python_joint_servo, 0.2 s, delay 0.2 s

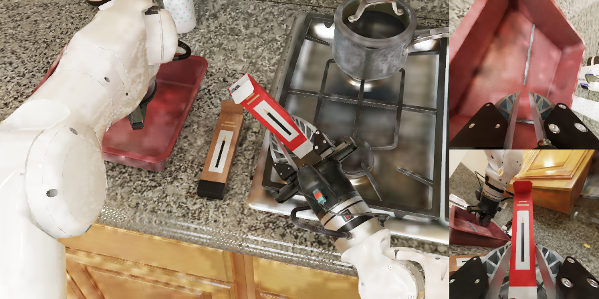R joints -16 -38 -22 -107 32 -16 -50, 556 -31 143, 82 53 20, 36 -76 53, 38. L joints -27 -87 79 -47 104 -23 47, 670 243 77, 40 25 -88, 88 15 44, 14. Camera -13 -19 839, 60 9 -79, 6 -100 -7
right.servo_j([-0.282, -0.668, -0.379, -1.869, 0.554, -0.287, -0.864])
right.gripper.move(0.038)
left.servo_j([-0.474, -1.523, 1.377, -0.821, 1.822, -0.400, 0.819])
left.gripper.move(0.014)

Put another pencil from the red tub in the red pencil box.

right.gripper.move(0.024)
left.servo_j([-0.388, -1.555, 1.420, -0.710, 1.891, -0.318, 0.872])
left.gripper.move(0.015)
